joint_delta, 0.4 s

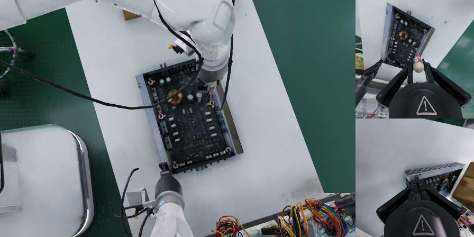R joints 84 -66 -82 64 -99 -52 -65, 349 -25 65, 0 41 -91, -15 90 41, 0. L joints -117 78 95 -41 88 76 118, 497 172 220, 7 -4 -100, 82 56 4, 28. Camera 371 -97 1354, 2 17 -99, 99 -12 0

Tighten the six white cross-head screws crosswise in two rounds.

R497501499500498502501500 L467470489433472532085472
